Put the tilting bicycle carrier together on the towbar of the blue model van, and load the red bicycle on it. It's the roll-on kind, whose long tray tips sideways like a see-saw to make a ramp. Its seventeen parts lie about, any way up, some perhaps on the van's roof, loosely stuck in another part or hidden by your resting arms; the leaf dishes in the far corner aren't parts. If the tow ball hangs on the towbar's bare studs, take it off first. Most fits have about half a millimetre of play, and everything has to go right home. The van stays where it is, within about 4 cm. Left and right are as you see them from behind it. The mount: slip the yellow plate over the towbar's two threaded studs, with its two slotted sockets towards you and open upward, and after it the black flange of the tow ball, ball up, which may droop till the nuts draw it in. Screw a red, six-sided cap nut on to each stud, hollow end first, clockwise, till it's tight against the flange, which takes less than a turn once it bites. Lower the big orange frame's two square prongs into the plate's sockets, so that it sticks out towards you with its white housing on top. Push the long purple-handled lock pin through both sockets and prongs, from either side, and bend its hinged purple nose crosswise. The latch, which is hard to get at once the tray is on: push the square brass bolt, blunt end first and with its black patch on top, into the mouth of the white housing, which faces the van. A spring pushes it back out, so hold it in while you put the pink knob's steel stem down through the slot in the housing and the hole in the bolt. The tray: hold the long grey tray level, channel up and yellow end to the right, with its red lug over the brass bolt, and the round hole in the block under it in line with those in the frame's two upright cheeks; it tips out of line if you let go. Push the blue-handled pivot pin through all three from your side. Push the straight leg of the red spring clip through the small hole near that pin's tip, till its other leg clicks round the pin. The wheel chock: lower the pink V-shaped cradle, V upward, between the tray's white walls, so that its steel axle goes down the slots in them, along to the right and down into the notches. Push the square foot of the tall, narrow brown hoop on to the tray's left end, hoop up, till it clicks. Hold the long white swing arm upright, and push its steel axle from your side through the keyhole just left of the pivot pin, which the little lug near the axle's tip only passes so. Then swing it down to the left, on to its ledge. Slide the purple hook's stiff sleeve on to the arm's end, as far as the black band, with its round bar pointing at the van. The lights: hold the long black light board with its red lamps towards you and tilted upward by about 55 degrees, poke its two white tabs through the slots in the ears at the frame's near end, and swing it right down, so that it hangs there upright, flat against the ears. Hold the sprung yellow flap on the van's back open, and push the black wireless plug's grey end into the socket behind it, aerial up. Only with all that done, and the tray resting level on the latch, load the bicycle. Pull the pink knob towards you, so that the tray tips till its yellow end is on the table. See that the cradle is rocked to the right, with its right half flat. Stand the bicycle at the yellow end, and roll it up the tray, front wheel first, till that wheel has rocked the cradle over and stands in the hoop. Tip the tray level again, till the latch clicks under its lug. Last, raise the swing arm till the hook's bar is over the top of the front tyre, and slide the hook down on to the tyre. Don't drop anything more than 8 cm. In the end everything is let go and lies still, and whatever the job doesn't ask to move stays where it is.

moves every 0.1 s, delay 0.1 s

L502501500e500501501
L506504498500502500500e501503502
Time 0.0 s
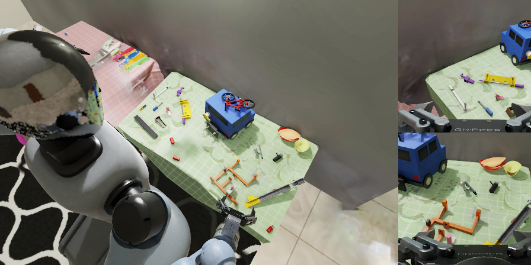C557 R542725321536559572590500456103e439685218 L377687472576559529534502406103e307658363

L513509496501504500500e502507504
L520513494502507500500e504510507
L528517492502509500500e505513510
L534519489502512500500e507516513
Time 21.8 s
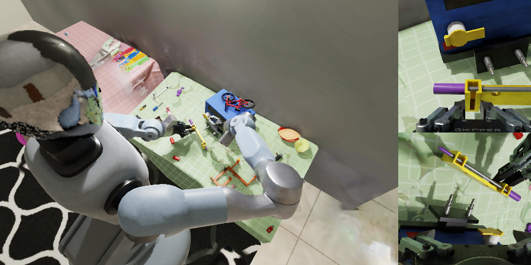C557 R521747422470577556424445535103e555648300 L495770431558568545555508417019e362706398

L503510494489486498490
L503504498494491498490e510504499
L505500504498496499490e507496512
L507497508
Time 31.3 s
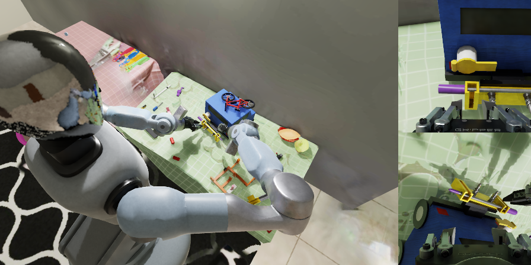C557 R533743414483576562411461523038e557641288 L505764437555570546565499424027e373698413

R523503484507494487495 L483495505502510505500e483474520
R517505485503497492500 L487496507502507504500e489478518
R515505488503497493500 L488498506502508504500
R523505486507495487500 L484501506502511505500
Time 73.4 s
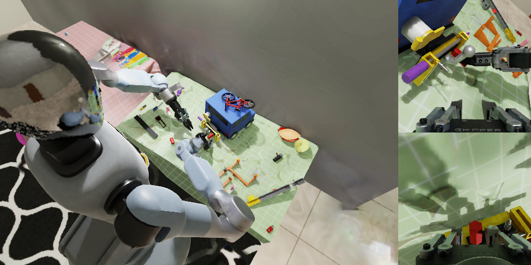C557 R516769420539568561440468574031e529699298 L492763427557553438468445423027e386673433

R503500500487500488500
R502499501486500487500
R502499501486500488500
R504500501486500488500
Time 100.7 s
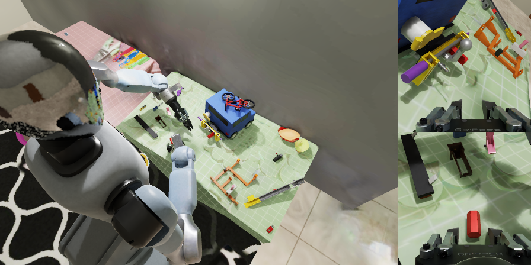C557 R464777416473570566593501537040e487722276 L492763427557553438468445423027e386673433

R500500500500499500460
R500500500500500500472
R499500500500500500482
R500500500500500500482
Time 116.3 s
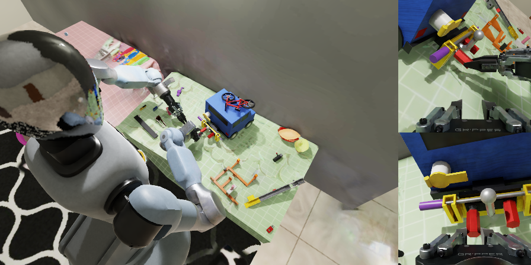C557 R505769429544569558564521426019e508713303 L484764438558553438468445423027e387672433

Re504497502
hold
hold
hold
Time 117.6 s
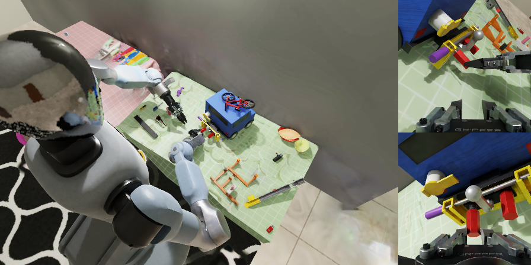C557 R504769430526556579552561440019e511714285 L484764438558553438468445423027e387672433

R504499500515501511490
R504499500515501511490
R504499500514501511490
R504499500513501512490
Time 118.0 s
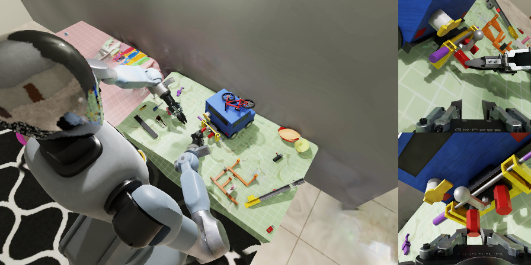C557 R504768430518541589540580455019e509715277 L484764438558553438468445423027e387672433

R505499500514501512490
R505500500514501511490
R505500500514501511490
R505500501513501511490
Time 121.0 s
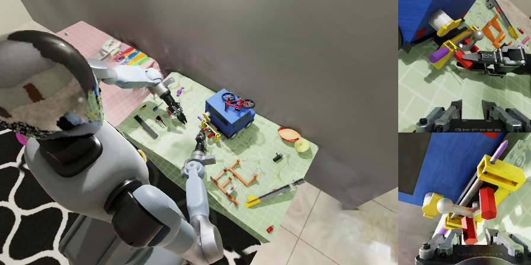C557 R507770431515533593530588464031e506716276 L484764438558553438468445423027e387672433

R497494502488499489500
R496496501488499490500
R497495501488499489500
R496496502487499489500
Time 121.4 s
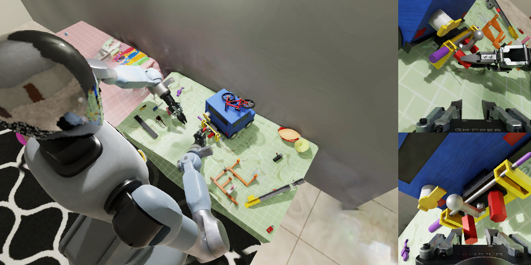C557 R508770431522548585544573448031e510714281 L484764438558553438468445423027e387672433

R495496503487499490500
R496496502488499489500
R496497502488499489500
R495498502487499490500
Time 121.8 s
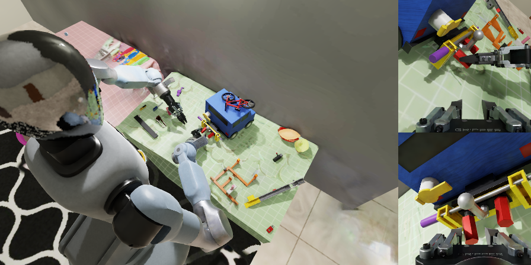C557 R507770431530560574554553435031e513713289 L484764438558553438468445423027e387672433

R497497502488500489500
R499498501488500489500
R498501500487499489500e502493532
R499499501489499491500e502492528
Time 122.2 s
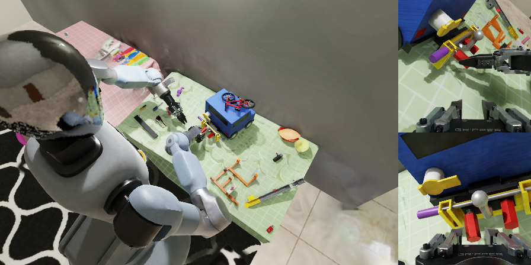C557 R507769431541567562561530427031e512711300 L484764438558553438468445423027e387672433

R499500501491499493500
R499501500496500496500
hold
hold
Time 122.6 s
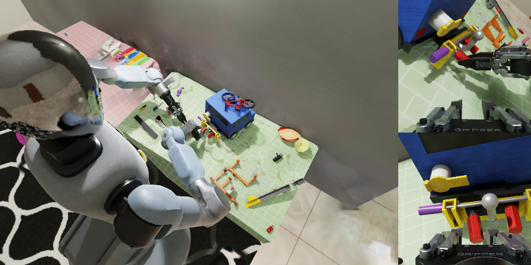C557 R507769431545569557563521426031e512710306 L484764438558553438468445423027e387672433

hold
hold
R500501500500500500479
R500500500500500500479
R500500500500500501486
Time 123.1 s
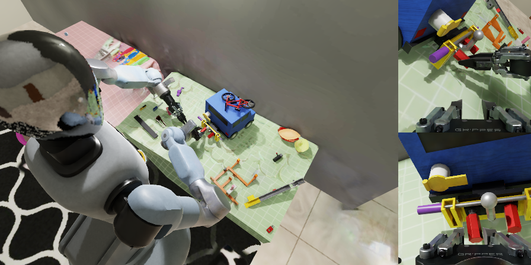C557 R507769431545569557563521425019e512710306 L484764438558553438468445423027e387672433

R499500500500500501492
R500500501502500503492
R501500501505500505492
R501499502510500508490
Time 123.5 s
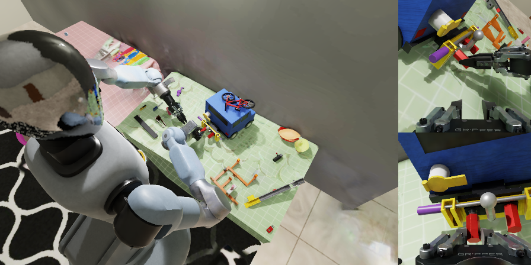C557 R507769431542568560562526426019e513710303 L484764438558553438468445423027e387672433

R501499502512500510490e510499478
R501499502513500511490e509499476
R501499502514500511490
R502499501515501512490
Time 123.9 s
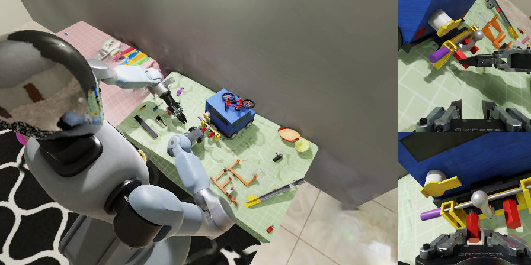C557 R506769432532561572556549434019e516710294 L484764438558553438468445423027e387672433

R502499501514501512490
R502499501514500512490
R502499501514500512490
R503499500514501511490
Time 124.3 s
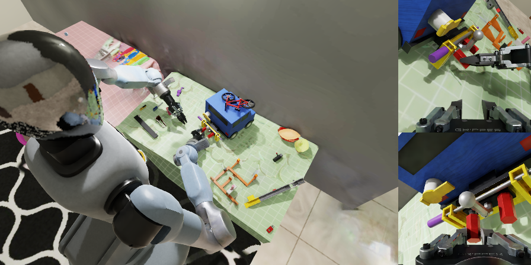C557 R506769432521550584545571446019e514712284 L484764438558553438468445423027e387672433

R503499500514501511490
R503499500514501512490
R503499500514501512490
R503499500514501511490
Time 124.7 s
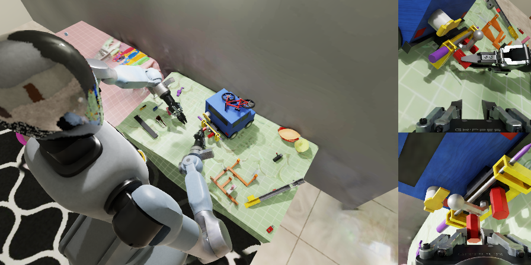C557 R506768432514532594529589465019e509714277 L484764438558553438468445423027e387672433

R504499501514501511490
R504499501514501511490
R504499501513501510490
R504500501510501508490
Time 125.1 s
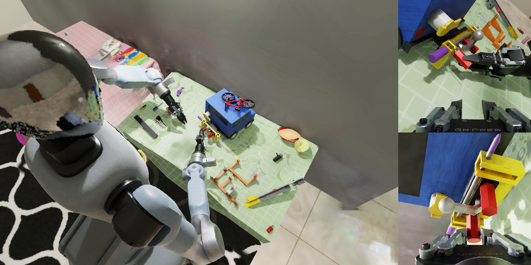C557 R506768432510516598515597482019e505716276 L484764438558553438468445423027e387672433

R504500501507501506490
R504500501504501503490
R504500500
R503499500
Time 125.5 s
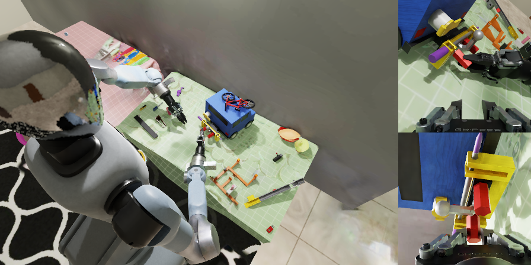C557 R506767432510510599510599489019e502718277 L484764438558553438468445423027e387672433

R503499500
R504499501
R503499501
R503499500
R503499500
R503499501
R502499501
R503500500
R503500500
R503500500
R501500499496500497490
R500500498493501494490
R499499499490500491490
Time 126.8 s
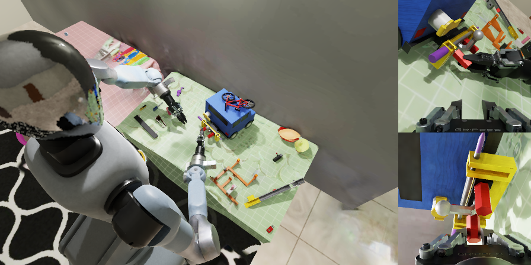C557 R506768432511515598514598483019e503717277 L484764438558553438468445423027e387672433

R499500499488500490490
R499499499487500489490
R499500499486499489490
R499500499486499489490
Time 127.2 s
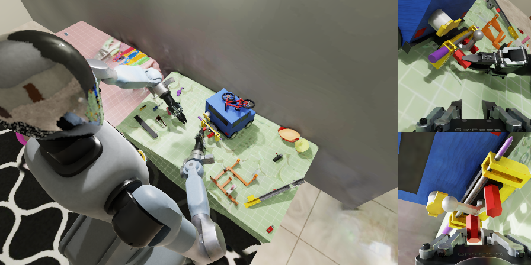C557 R506768432515532594528589465019e508715277 L484764438558553438468445423027e387672433

R499500499487499488490
R499500498487499488490
R499500498487499489490
R499500499487500489490
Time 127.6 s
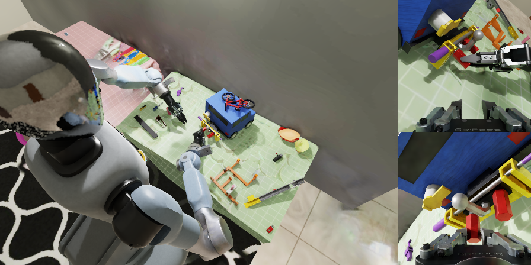C557 R506768432521547586542575448019e513712282 L484764438558553438468445423027e387672433

R499500499486500488490
R499500499486499488490
R499500499487499488490
R499500499487499488490
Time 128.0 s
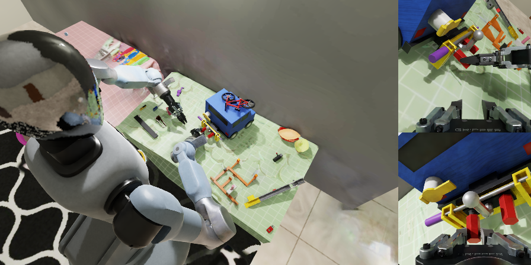C557 R506769431531561573554552434019e515711293 L484764438558553438468445423027e387672433

R500501499487499489490
R500501500487499488490
R501501500486499488490
R501501500489499490490
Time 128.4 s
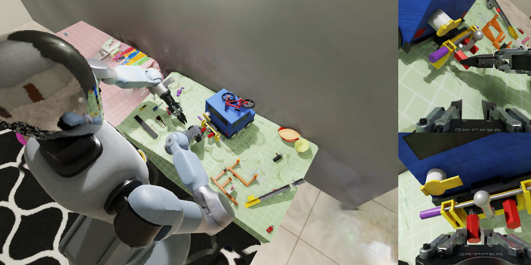C557 R506769431540568562560531427019e515709302 L484764438558553438468445423027e387672433

R501501500492499492490
R500501500495499495490
hold
hold
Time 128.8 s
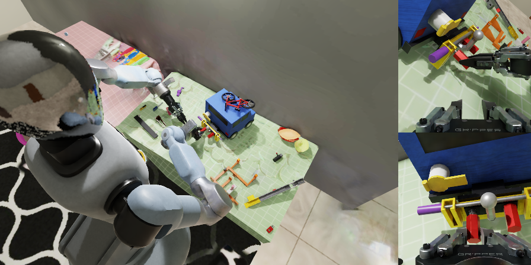C557 R507769431544569557562522425019e514708307 L484764438558553438468445423027e387672433

hold
hold
R500500500503500502490
R501500501505500504490
R501500501509500508490
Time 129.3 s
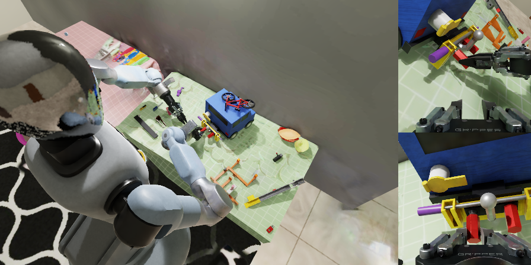C557 R507769431543568559562525426019e515709305 L484764438558553438468445423027e387672433

R501500502512500510490
R501500502514500511490
R501500501514500512490
R501499500514500512490
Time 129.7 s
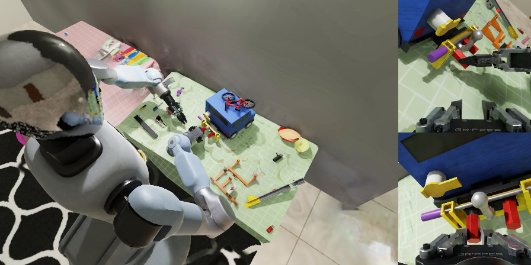C557 R506769432532561572556549433019e516710295 L484764438558553438468445423027e387672433

R501499500514501512490
R502499500514501512490
R502499500515500511490
R502499500515501511490
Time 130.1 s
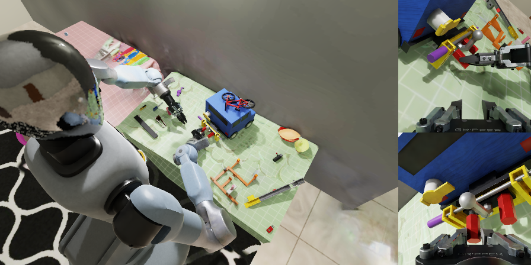C557 R506768432522549584546571446019e515712284 L484764438558553438468445423027e387672433

R502500500514501512490
R502499500514501512490
R502499499514501511490
R502499500514501511490
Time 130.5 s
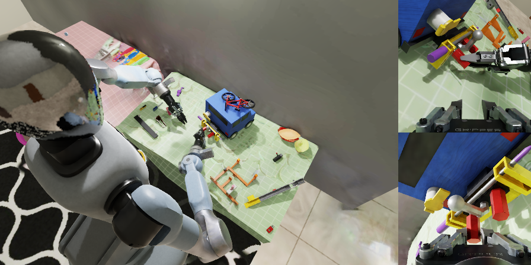C557 R506768432515534593531588463019e510714278 L484764438558553438468445423027e387672433

R503499500514500512490
R503499500514500511490
R503499500514501510490
R503500500510501509490
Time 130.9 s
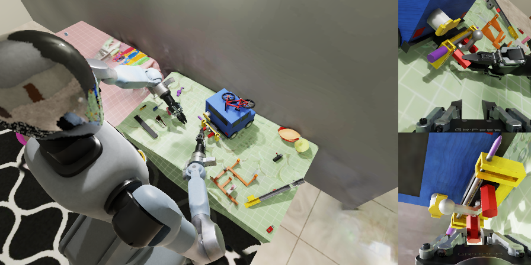C557 R506767433510515598514598484019e505716277 L484764438558553438468445423027e387672433

R504500500507501506490
R503499500504501503490
R503500500
R502499500
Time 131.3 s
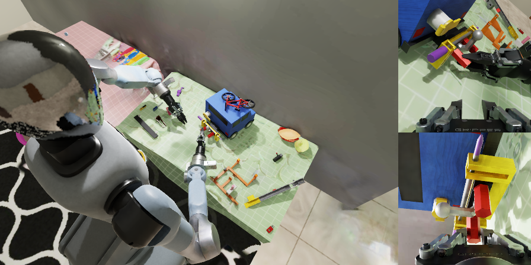C557 R506767433510511599510599488019e502718278 L484764438558553438468445423027e387672433

R502499499
R502499499
R502499500
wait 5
R500499499500501500514
R499500499499501499513
R496500500496500497510
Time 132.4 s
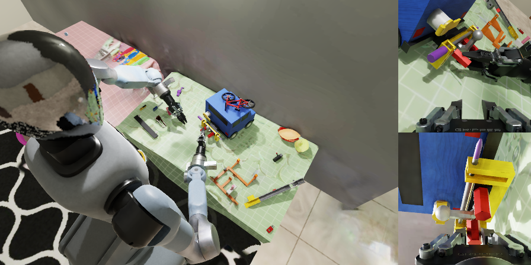C557 R508767432512511599510599488028e503717277 L484764438558553438468445423027e387672433

R493501501493499495500
R492500501490498492500
R492498502488498490500
R491496502487498489500
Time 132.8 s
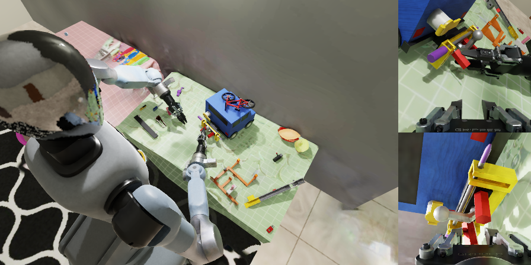C557 R509769432515524596521594473030e506716277 L484764438558553438468445423027e387672433

R490497502487498489500
R491497502487498489500
R492498501487498489500
R492497502487498489500
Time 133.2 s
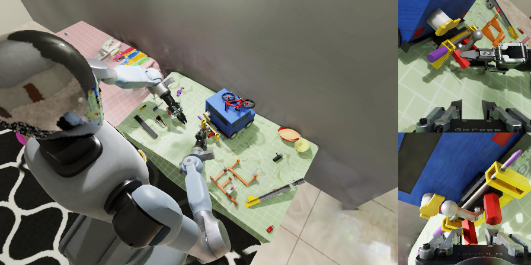C557 R509769432521542588537580453030e512713281 L484764438558553438468445423027e387672433

R492498502487498490500
R492498502487498490500
R493499501487498489500
R493499501487498489500
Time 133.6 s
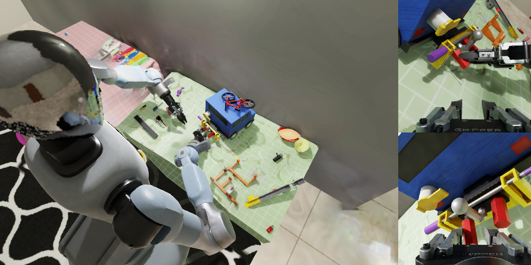C557 R509769432527554580547565440031e515711287 L484764438558553438468445423027e387672433

R493499501486498489500
R494500501486498489500
R494500501487498488500
R496501501486498488500
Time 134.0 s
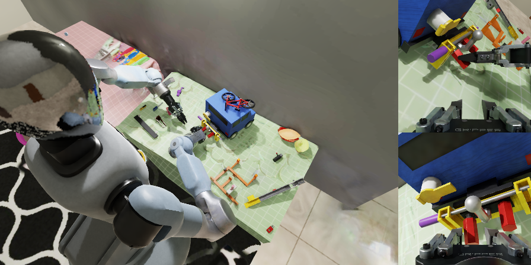C557 R508768432536564568556543430031e516709297 L484764438558553438468445423027e387672433

R496502500486498489500
R498500501489499490500
R498502500491499492500
R499502500495499496500
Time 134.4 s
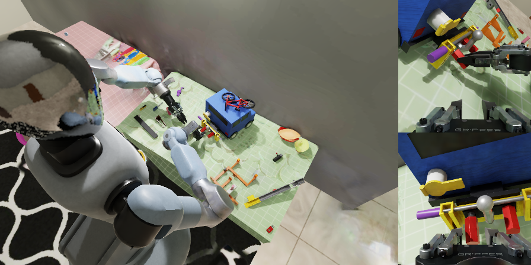C557 R507769432544569557561523424031e515708307 L484764438558553438468445423027e387672433

hold
R499502498
R498502498
R499502499
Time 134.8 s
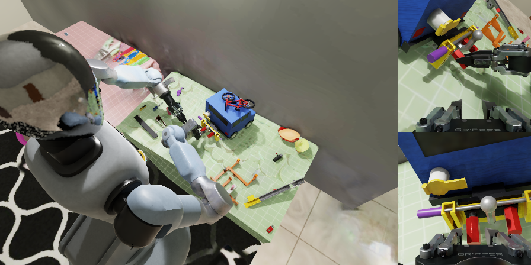C557 R507769432545569557561522424031e514708308 L484764438558553438468445423027e387672433

R499501499
hold
hold
hold
R499499501500500499480
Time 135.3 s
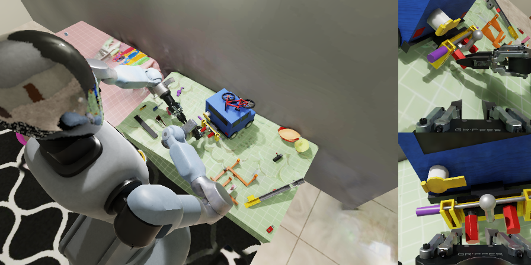C557 R507769432545569557562522424031e514708309 L484764438558553438468445423027e387672433

R499499501500500499480
R499500501500500500486
R500500500500500500493
R501500501503500502493
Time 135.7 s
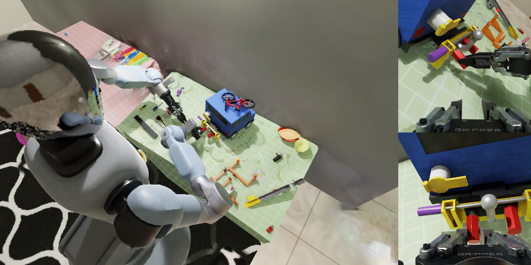C557 R507769432545569557562521425019e514708308 L484764438558553438468445423027e387672433

R501500502505500504493
R501500502509500508490
R501500502513500510490e510500476
R501499501514500511490e509501473
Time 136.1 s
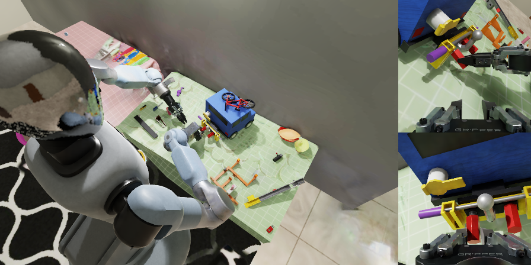C557 R507769432538565565559537428019e516709302 L484764438558553438468445423027e387672433

R501499501514500511490
R501499501514500512490
R502500500514500512490
R502499500514501511490
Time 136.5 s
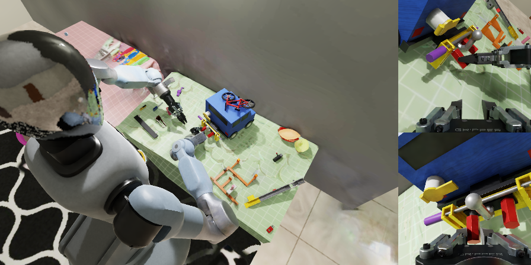C557 R507768433527556578551561439019e517710290 L484764438558553438468445423027e387672433

R502499501514501511490
R502500501514501511490
R502499500515501511490
R502499500515501512490
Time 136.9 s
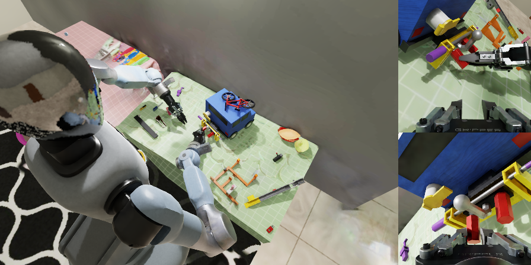C557 R507768433519542589538580454019e514712282 L484764438558553438468445423027e387672433

R502499501514500512490
R502499501514500511490
R502499501514501511490
R502499501514501511490
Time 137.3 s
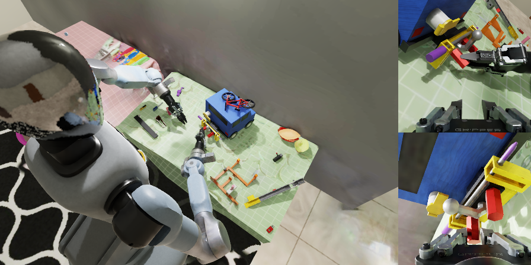C557 R507767433513525596523593473019e509714278 L484764438558553438468445423027e387672433

R502499501513501510490
R502499501510501508490
R502499501507500506490
R502499501504500503490
